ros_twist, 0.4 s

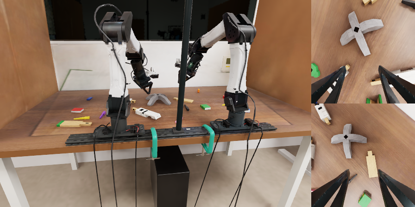R 385 -111 145, 35 36 -87, 72 -70 0, 63. L 346 122 107, 31 -26 -91, -89 -43 -18, 73. Camera -597 174 378, 93 -11 -36, -12 -99 0

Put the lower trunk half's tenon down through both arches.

right_twist: {linear: {x: 0.000, y: 0.000, z: 0.000}, angular: {x: 0.00, y: 0.00, z: 0.00}}
right_gripper: {position: 0.062}
left_twist: {linear: {x: -0.039, y: 0.013, z: -0.010}, angular: {x: 0.22, y: 0.02, z: -0.36}}
left_gripper: {position: 0.073}
